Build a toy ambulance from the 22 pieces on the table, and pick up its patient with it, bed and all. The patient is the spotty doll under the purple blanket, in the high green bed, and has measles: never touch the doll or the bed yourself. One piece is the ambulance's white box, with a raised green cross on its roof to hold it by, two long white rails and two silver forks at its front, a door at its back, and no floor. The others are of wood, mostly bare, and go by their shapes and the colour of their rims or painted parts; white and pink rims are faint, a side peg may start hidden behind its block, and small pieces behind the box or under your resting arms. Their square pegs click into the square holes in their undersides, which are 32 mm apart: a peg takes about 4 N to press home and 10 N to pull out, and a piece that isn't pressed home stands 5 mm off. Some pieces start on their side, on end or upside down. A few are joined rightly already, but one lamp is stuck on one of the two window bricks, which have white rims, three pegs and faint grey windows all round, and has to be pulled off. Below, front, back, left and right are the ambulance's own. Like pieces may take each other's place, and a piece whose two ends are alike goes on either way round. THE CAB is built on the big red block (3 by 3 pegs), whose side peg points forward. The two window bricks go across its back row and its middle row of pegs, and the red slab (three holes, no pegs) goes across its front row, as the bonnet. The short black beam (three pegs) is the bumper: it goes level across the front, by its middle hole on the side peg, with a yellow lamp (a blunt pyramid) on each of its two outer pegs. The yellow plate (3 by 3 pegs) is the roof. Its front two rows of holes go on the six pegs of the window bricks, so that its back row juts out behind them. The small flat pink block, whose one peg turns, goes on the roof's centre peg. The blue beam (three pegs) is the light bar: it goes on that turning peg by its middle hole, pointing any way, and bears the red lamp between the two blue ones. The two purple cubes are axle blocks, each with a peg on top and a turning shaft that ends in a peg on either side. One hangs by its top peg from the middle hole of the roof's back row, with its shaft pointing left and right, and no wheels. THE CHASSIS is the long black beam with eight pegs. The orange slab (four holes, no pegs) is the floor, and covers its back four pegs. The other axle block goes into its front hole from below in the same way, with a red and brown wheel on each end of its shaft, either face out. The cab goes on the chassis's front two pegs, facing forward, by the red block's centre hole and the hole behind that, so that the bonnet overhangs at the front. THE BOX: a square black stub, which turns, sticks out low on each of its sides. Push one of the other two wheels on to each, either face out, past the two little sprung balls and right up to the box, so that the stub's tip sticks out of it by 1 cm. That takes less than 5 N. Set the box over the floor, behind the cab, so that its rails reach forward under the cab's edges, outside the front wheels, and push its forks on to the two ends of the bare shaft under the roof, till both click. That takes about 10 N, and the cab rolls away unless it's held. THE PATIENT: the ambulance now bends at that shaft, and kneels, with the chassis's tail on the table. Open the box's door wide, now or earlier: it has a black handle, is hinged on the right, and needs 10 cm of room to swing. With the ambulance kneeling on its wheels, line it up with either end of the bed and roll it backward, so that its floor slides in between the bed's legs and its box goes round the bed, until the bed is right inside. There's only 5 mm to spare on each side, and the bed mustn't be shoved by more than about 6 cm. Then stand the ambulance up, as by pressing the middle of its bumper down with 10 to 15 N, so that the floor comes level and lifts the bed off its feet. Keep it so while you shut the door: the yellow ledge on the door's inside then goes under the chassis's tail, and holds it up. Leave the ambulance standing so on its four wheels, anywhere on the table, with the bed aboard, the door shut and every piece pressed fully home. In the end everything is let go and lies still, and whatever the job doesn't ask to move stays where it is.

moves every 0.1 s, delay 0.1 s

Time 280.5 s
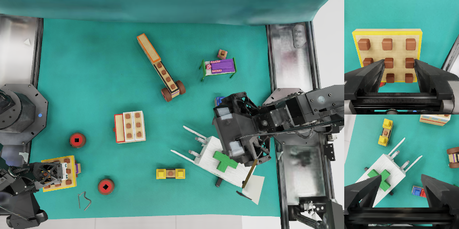C580 R540639259460591487470500595065 L423686234502600497402502483045

L496509506
L496510505
L496509505
L497507505
